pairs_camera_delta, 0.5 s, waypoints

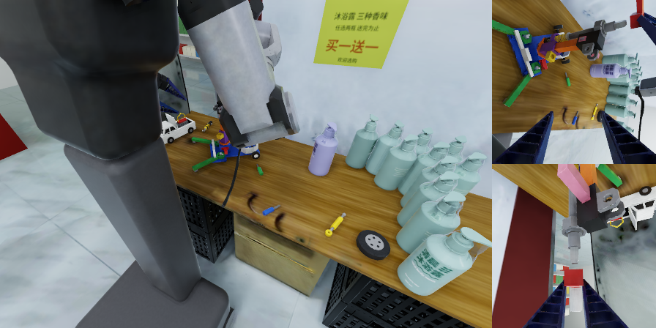R -75 -306 789, -29 9 95, -92 25 -31, 21. L -225 -201 723, 79 32 53, 61 -56 -56, 59. Camera 585, 1 -77 -64

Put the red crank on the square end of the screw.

R: position x=+0 y=+5 z=+3 rotation rx=-0.2 ry=+0.0 rz=+0.1 grip=-21 | L: position x=+0 y=+0 z=+0 rotation rx=-0.1 ry=-0.1 rz=+0.0 grip=+1
